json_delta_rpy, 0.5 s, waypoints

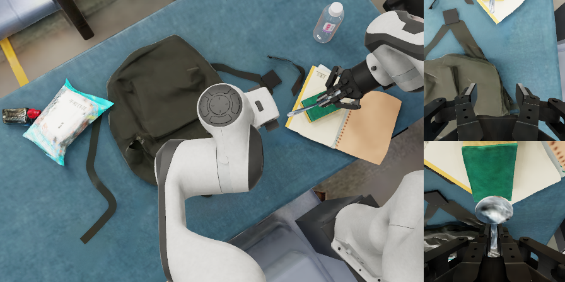R 346 -345 125, 12 66 -74, -98 18 0, 8. L 380 -85 254, -2 -18 -98, -99 16 -1, 50. Camera 250 79 1181, 16 -10 -98, -55 -84 0

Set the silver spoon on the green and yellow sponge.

{"right": {"position": {"x": 0.1, "y": -24.3, "z": -57.1}, "rotation": {"roll": -2.1, "pitch": 0.4, "yaw": 1.9}, "grip": 0.00}, "left": {"position": {"x": -4.0, "y": 3.1, "z": -1.1}, "rotation": {"roll": 0.7, "pitch": 0.8, "yaw": 0.2}}}
